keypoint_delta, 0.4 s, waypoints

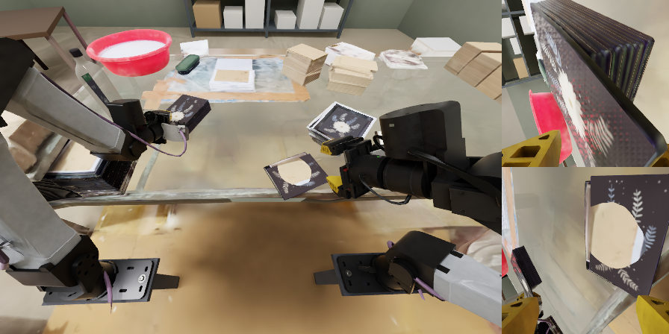R 193 323 239, -31 70 64, 30 71 -63, 67. L -292 402 486, 10 41 91, -14 91 -40, 35. Camera 461, 1 81 58, 100 -1 0

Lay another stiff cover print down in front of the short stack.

R500501501502499503502505496 L502458510504467516496522490
